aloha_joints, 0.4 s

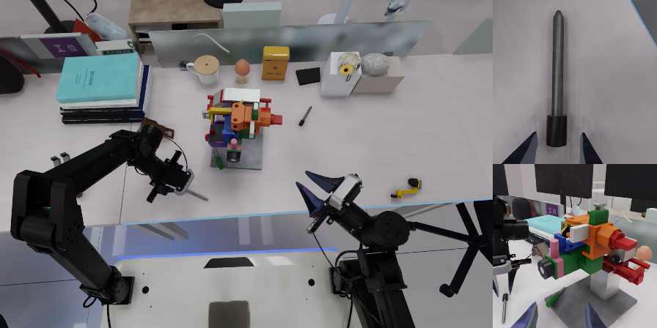R joints 5 22 16 8 -42 3, 219 -177 246, 70 71 1, 71 -70 -3, 34. L joints -11 109 69 -55 26 105, 285 160 23, -20 -41 -89, -89 46 -1, 30. Camera 32 -29 793, 39 -3 -92, -4 -100 1
[-0.199, 1.907, 1.202, -0.956, 0.460, 1.828, 0.34, 0.095, 0.377, 0.277, 0.138, -0.732, 0.047, 0.39]

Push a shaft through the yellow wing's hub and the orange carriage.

[-0.213, 1.920, 1.177, -0.904, 0.477, 1.805, 0.00, 0.095, 0.377, 0.277, 0.138, -0.732, 0.047, 0.40]
